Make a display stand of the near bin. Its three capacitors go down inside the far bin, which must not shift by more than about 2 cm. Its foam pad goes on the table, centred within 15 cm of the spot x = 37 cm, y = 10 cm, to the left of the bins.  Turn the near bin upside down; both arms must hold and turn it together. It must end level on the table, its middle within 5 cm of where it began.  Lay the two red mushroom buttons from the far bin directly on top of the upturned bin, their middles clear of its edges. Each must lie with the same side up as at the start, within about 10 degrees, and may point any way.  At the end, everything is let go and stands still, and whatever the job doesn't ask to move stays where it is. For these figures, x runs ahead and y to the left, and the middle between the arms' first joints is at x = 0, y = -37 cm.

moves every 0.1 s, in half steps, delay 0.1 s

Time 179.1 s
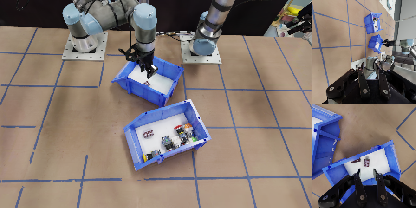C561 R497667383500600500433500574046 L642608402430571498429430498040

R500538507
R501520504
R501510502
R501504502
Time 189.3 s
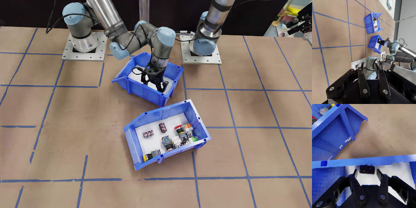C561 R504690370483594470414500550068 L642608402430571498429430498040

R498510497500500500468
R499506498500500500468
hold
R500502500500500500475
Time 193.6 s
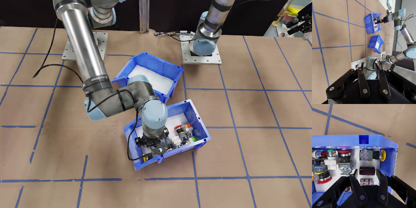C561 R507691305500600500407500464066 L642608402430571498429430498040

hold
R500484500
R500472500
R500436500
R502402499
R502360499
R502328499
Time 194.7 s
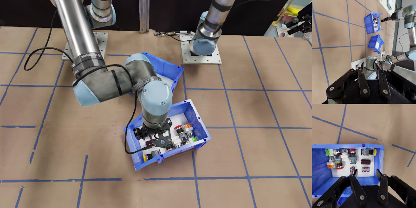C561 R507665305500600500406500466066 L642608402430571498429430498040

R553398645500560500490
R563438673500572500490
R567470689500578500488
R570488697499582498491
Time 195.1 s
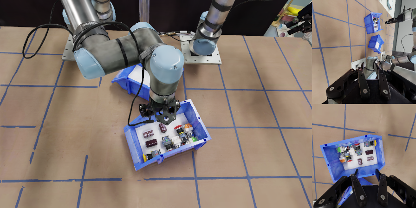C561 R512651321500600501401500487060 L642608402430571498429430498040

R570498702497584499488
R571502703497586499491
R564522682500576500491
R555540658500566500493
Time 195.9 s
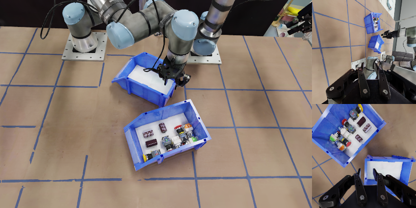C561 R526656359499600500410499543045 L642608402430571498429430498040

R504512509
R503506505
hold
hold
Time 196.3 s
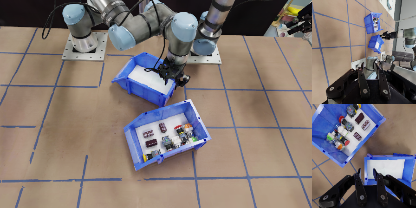C561 R527658361500600500411500545045 L642608402430571498429430498040

hold
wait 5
R499514498
R499530498
R499558498
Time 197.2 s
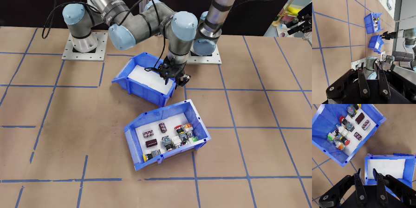C561 R527658361500600500411500545045 L642608402430571498429430498040

R499586498
R499586498
R499576498
R497554499
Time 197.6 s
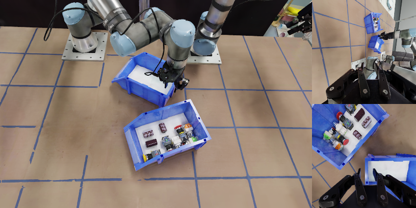C561 R527666361500600500411501545045 L642608402430571498429430498040

R497536499
R497524499
R499516498
R499512498501500502460
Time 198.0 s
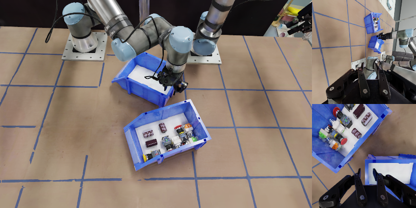C561 R527670361500600500411501545045 L642608402430571498429430498040

R499508498501500502460
R499508498501500502460
R499506498
R499504498500500500463
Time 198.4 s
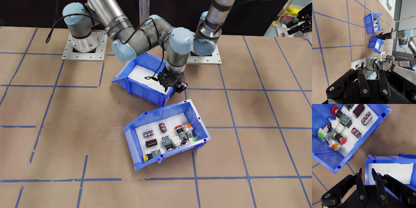C561 R527671361500600500411500545029 L642608402430571498429430498040

R499502498500500500479
R499502498500500500486
R499502498500500500487
R501496504500496500487
R503490508500494500490
R510490529500478500490
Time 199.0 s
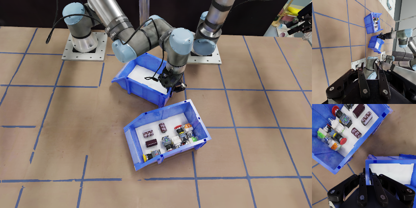C561 R527671361500600500411500545014 L642608402430571498429430498040

R518490548500464500490
R525490565500450500490
R529492575500442500490
R533494579500436500490
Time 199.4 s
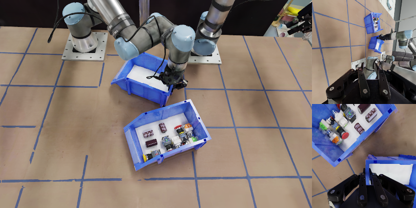C561 R529671366500600500406500533014 L642608402430571498429430498040

R534494581500434500490
R533496584499432498490
R533496584499432498490
R529498570499442498490
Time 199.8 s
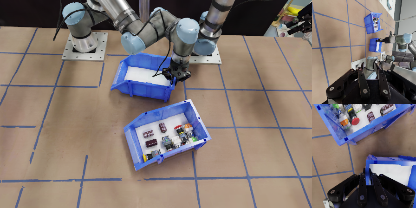C561 R533671375499600500400499507014 L642608402430571498429430498040

R522500557499452498490
R516500538500468500490
R510500525500480500490
R506498515500490500530
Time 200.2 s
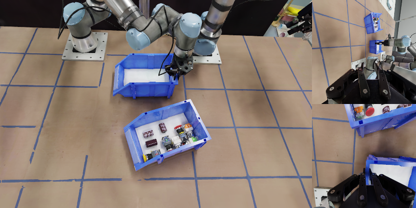C561 R536671382500600500401500486014 L642608402430571498429430498040

R504498509500496500530
R502498506499498498530
R501498504499500498530
R501498504499500498529
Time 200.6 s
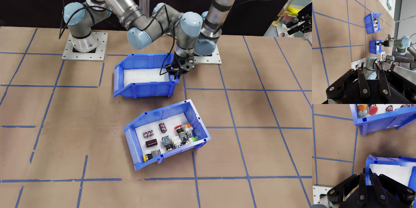C561 R536672383500600500401500483024 L642608402430571498429430498040

R501496502499500498511
hold
hold
hold
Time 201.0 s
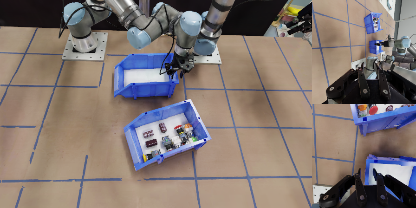C561 R536671384500600500401500483044 L642608402430571498429430498040

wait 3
R499488498
R499476498
R493442500
R486412500
R442406508500502500509
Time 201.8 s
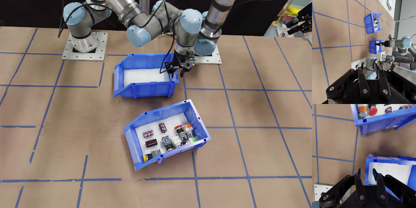C561 R536668384500600500401500483044 L642608402430571498429430498040

R400408513500504500509
R357432521501506497519
R324458526501506497519
R307478530501508497524
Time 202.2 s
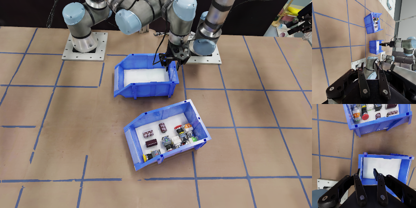C561 R526657385501600500401501484051 L642608402430571498429430498040

R298490531501508497519
R294502532501508497524
R294510532501508497518
R321546528501506497519
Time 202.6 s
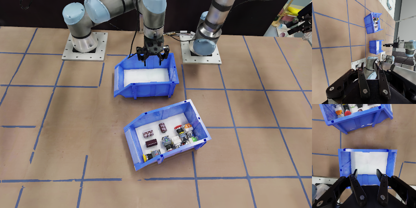C561 R502655389502600500401502488070 L642608402430571498429430498040

R347580525501506497513
R394610519501504497510
R433628512
R462614509
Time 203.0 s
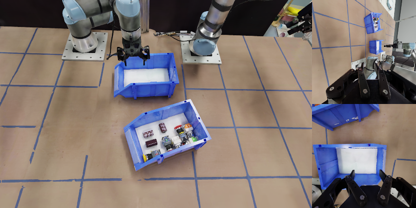C561 R483663391503600500401503490084 L642608402430571498429430498040

R481596504
R489566502
R494540502
R497522502
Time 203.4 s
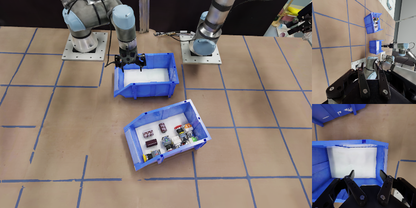C561 R480675392504600500400504491086 L642608402430571498429430498040

R498512501
R498506501
R498504501
hold
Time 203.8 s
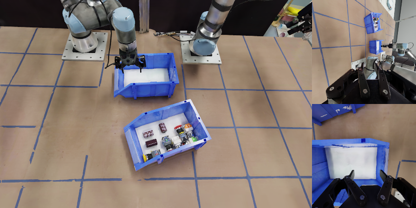C561 R480676392504600500400504491086 L642608402430571498429430498040

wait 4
R499514498
R499528498
R496556498500498500500
R493580497
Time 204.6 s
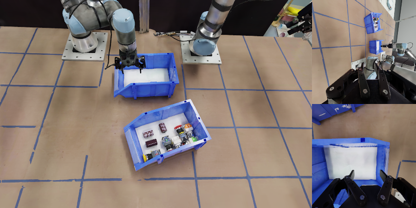C561 R479678392503600500401504491086 L642608402430571498429430498040

R492592498
R492598498501498497500
R494584499500498493500
R498572501501498487500
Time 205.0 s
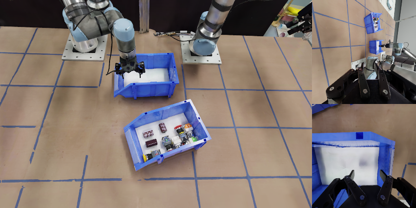C561 R479688392504600501401504490086 L642608402430571498429430498040

R503552501501498484500
R508538502502500482500
R514522503501500484500
R519514504502500489500
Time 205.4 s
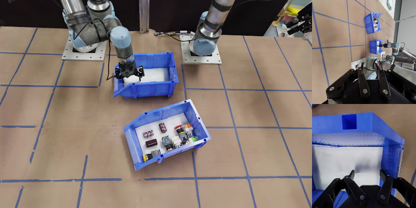C561 R479696392510600501401510489086 L642608402430571498429430498040

R516500501499500496500
R511490502499500503500
R500488500498500508500
R492488498499500513500
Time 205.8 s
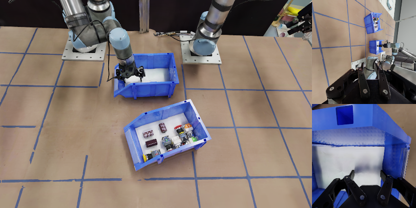C561 R480696392512599501401512489086 L642608402430571498429430498040

R488494496500500510500
R486502497499500506500
R491506497499500498500
R494508499500500493500
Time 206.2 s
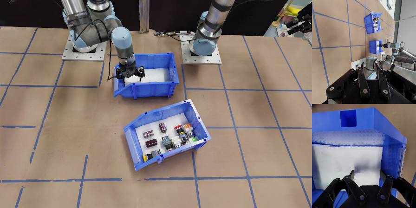C561 R479696392508600501401509489086 L642608402430571498429430498040

R499508498501500487500
R503508501503500486500
R510506500501500487500
R514506503500500490500
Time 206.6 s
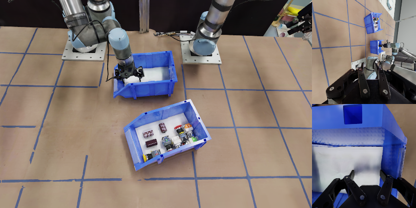C561 R479697392513599502401513489086 L642608402430571498429430498040

R517502503500500493500
R518500502
R516492501501500494500
R514484503501500494500
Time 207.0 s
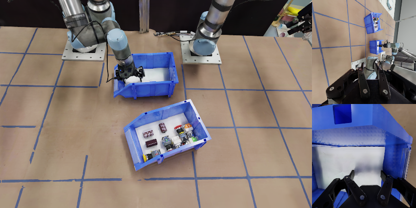C561 R481697392516599502402516489086 L642608402430571498429430498040

R511474502502500489500
R508464502501500484500
R507456500502500474500
R507450500503500466500
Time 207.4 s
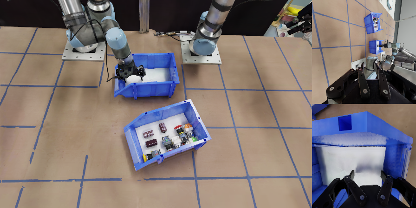C561 R482695392520598502403520489086 L642608402430571498429430498040

R510430500506500455500
R513412501509500446500
R518388498519506439500
R524372496529512436500
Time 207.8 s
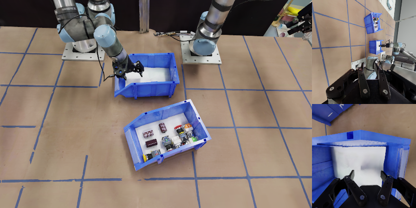C561 R483687393536593505407537490086 L642608402430571498429430498040

R523386487553526449500
R522402480573536465500
R520426472592544478500
R517444469606550488500
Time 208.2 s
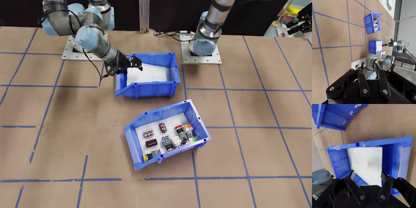C561 R486674392556581518418556507086 L642608402430571498429430498040

R513460469608552494500
R510470469608552499500
R513474477595540498500
R515474483583526497500
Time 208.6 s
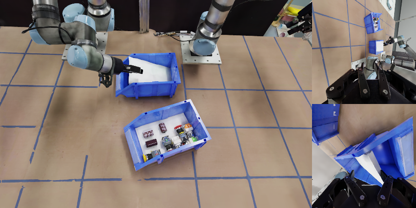C561 R487669388565566538425547547086 L642608402430571498429430498040

R518474495563498489500
R522474504547474480500
R525472512522460475500
R527470518504454473500
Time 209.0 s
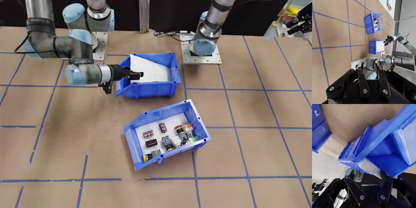C561 R489666387568550553428534561086 L642608402430571498429430498040

R522470519473462478500
R520470518444474482500
R517472518420484487500
R514472517402492487500
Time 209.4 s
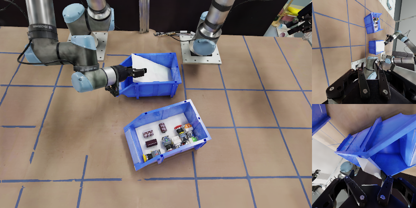C561 R492663389564548560423545546086 L642608402430571498429430498040

R512474518393496489500
R511476519390500488500
R511480519398500490500
R512484518406500490500
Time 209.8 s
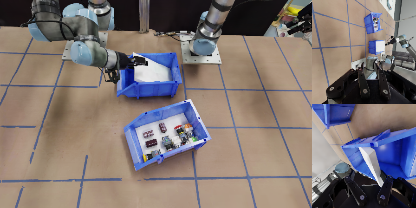C561 R493660391566566537425563521086 L642608402430571498429430498040

R514488517424500492500
R515492514439498493500
R511494509461498496500
R507496507476498497500
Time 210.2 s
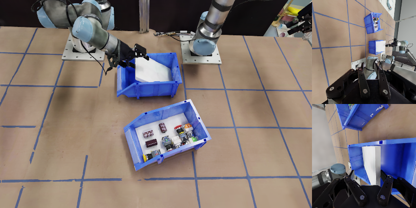C561 R495659393568572513428569498086 L642608402430571498429430498040

R505498504487500499500
R502498503493500500500
hold
hold
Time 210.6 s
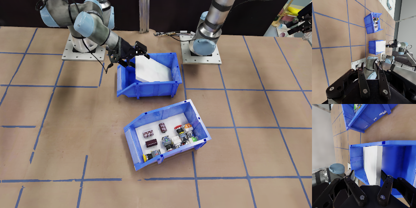C561 R496659394569572508428569493086 L642608402430571498429430498040

hold
hold
hold
hold
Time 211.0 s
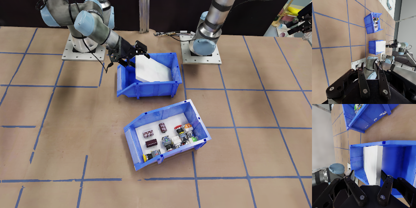C561 R496658394569572507428569492086 L642608402430571498429430498040

hold
R500504500503500493493
R500506500502500489493
R497510499502500482479
R494514499503500476479
R489518498502500479467
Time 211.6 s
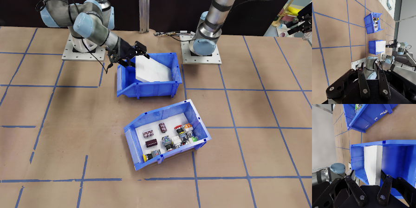C561 R496659394571570508431572492081 L642608402430571498429430498040

R483518497502500482471
R481520496503500486461
R478520496502500489469
R478520496500500490462
